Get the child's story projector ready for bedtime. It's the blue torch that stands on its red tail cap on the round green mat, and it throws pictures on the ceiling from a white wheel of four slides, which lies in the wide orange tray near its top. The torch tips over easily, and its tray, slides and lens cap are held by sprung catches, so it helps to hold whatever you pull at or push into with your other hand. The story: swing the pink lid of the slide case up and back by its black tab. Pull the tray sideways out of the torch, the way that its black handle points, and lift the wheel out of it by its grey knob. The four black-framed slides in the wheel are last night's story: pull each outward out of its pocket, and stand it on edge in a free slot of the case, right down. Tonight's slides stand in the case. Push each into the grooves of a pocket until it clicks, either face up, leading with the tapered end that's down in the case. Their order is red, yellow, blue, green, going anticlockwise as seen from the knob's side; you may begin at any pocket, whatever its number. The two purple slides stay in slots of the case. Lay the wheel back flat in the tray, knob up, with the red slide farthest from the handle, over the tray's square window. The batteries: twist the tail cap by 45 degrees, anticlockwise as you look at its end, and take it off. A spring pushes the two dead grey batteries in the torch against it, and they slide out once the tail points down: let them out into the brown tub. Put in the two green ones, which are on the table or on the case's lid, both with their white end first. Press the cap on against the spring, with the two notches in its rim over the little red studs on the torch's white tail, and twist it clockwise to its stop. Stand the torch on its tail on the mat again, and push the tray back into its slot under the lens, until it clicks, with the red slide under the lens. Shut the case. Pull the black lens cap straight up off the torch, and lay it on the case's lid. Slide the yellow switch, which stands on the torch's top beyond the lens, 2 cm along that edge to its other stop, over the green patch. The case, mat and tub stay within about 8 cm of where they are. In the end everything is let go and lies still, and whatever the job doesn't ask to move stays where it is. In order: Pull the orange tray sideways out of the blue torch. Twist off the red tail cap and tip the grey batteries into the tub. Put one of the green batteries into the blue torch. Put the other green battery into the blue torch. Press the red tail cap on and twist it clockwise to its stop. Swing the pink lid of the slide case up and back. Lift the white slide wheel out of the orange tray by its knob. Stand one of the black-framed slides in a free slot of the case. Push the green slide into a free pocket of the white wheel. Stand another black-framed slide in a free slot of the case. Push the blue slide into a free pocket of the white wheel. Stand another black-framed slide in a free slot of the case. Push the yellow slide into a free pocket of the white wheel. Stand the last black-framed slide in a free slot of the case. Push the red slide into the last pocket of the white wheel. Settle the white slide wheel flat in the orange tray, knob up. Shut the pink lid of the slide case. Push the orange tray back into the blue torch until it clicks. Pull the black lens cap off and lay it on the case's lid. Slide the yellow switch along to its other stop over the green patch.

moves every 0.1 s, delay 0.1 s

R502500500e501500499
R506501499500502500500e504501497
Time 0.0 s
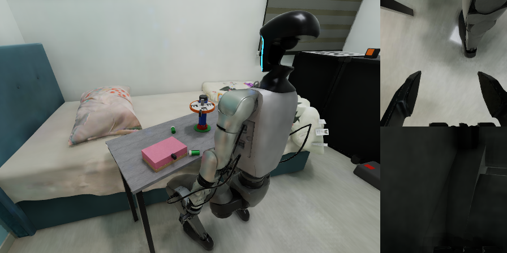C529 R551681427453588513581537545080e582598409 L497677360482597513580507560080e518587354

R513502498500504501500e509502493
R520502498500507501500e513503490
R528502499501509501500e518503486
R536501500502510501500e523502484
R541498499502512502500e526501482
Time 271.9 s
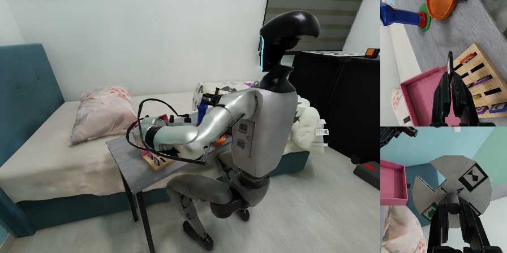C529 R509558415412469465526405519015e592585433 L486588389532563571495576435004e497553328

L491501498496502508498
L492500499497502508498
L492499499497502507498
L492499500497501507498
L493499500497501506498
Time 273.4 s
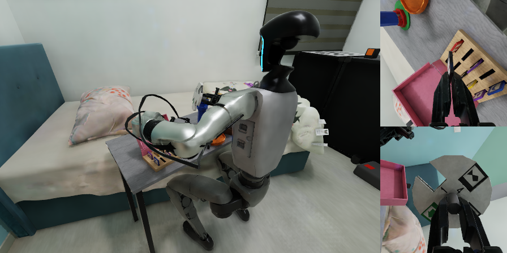C529 R509558415412469465526405519015e592585433 L482591387525575561475566429004e496552330

L494496502
L494496501
L494496501
L494496501
L494497501
L494497501
L494497501
L494497501
L494497501
L494497501
L494497501
L494499500498500504498e498497501
L494506498494503508498e497496502
L493514495488507515498e496494504
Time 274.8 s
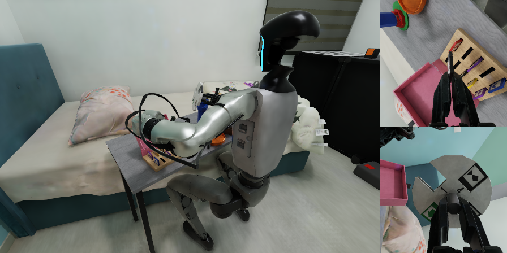C529 R509558415412469465526405519015e592585433 L482591387523578558471563428004e495551330

L491520492483512522498e495492505
L485521490481514528498e495490505
L479517490481516532498e495489506
L474512491483516534498e495489505
L473505495486515532498e496490505
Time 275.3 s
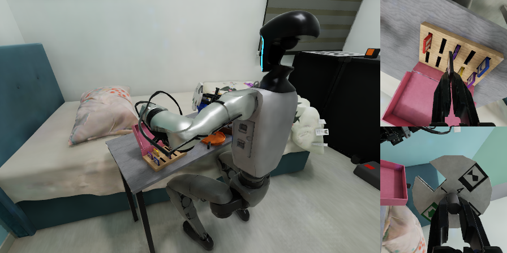C529 R509558415412469465526405519015e592585433 L475598383498594534438525426004e493548332

L476501498490513527498e497492504
L482498500494509518498e498494503
L490499499497504510498e499497501
L494499499499501505498
L496499500
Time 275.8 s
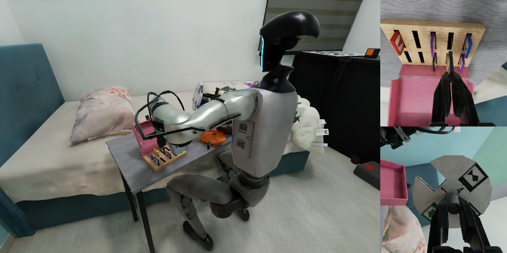C529 R509558415412469465526405519015e592585433 L470599383480594527425503434004e492546333

L496498500
L496498500
L496498501
L496498500
L496498500
L496498500
L496498500
L496498500
L496498500
L496498500
L496498500
L496501500
L497504500
L498506501
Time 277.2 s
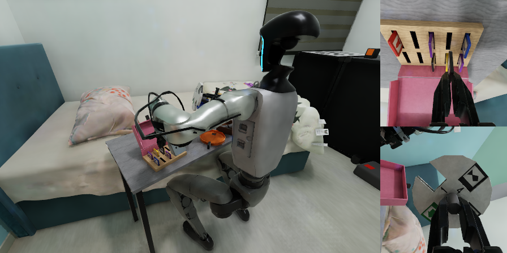C529 R509558415412469465526405519015e592585433 L469599382478594526425501434004e492546333

L499507501
L500507500
L500507500
L500506500
L500506500
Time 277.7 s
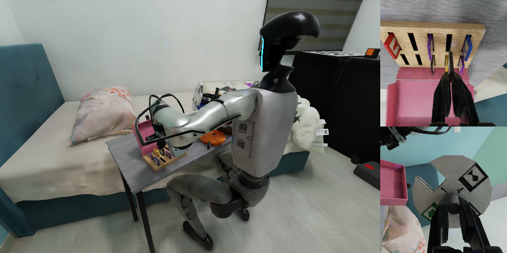C529 R509558415412469465526405519015e592585433 L469601383478594527425501434004e492548333

L499505500
L500505500
L500505500
L500504500
L500505500
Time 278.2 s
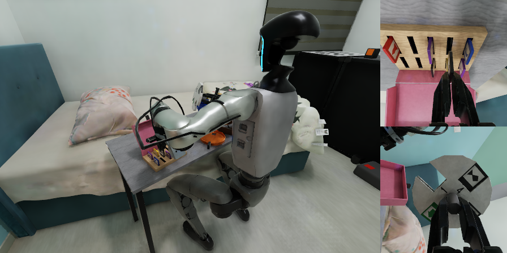C529 R509558415412469465526405519015e592585433 L469603383478594527425501434004e492549334

L500504500
L500504500
L500504500
L500505500
L500504500
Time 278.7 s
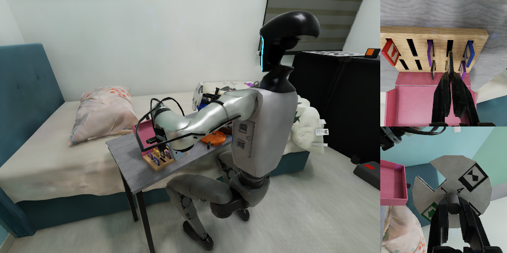C529 R509558415412469465526405519015e592585433 L469604383478594527425501434004e492550334

L500504500
L500504500
L500505500
L500503501
L500502500
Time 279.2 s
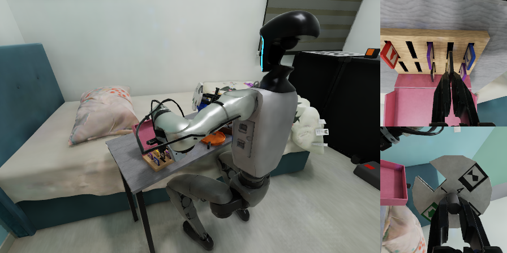C529 R509558415412469465526405519015e592585433 L469605383478594527425501434004e493551334

hold
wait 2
L500504500
L499506500
L500506500500499499498
L499505500
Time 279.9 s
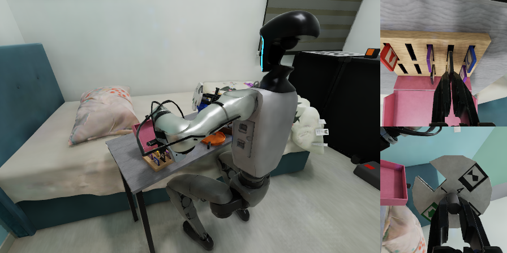C529 R509558415412469465526405519015e592585433 L469607383478594527425502434004e493552334

L500505501
L500505501
L500504501
L500504500
L500504500
